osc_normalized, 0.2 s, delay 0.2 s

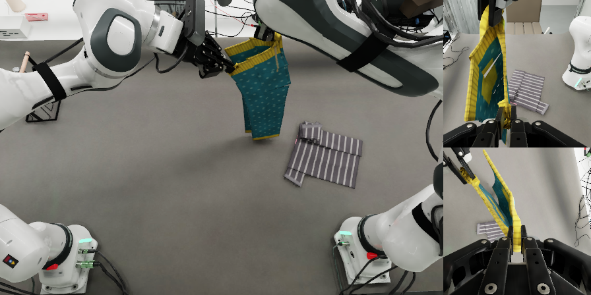R 418 -139 579, 22 -16 -96, 86 -44 27, 12. L 397 -43 490, 0 -79 -61, -100 0 0, 12. Camera -66 -7 1043, 39 -2 -92, -3 -100 1

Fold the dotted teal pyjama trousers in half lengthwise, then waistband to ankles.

[-0.009, 0.013, 0.006, 0.010, 0.009, 0.014, 0.99, -0.008, 0.014, 0.010, 0.004, -0.002, 0.002, 1.00]
